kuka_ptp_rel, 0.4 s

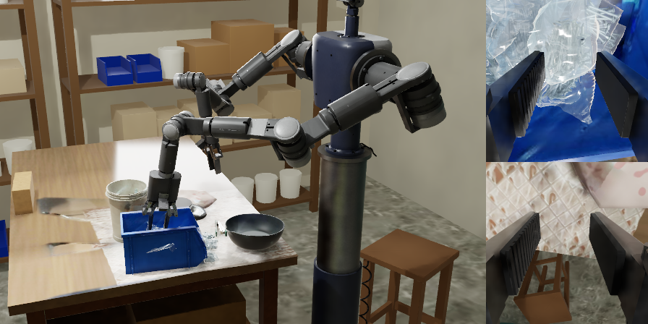R joints -42 74 53 -95 52 128 39, 404 -229 154, -15 -1 -99, 18 -98 -2, 38. L joints -152 -99 153 -39 -53 72 -124, 688 107 117, 13 -21 -97, 98 -10 15, 38. Camera 973 1687 908, -31 -89 -34, -94 33 0

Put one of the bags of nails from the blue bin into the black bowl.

R: GRIP(39.5)
L: PTP_REL {A1 1.84, A2 -2.80, A3 -6.03, A4 3.46, A5 6.03, A6 -0.15, A7 2.55}
L: GRIP(40.0)
